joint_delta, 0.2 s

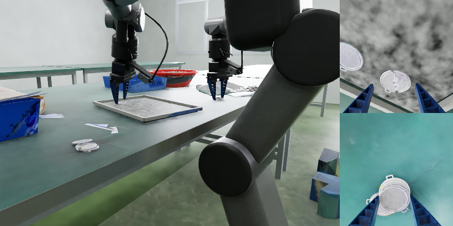R joints -44 -77 80 -118 125 -59 -9, 232 -303 17, -1 -6 -100, 28 96 -6, 41. L joints -67 17 -66 -57 -126 -65 16, 473 14 28, 21 -9 -97, -30 94 -15, 54. Camera -237 657 191, 58 -78 -23, -80 -60 0

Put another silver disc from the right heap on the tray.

R500500500500500500500494 L500500500501500501500502
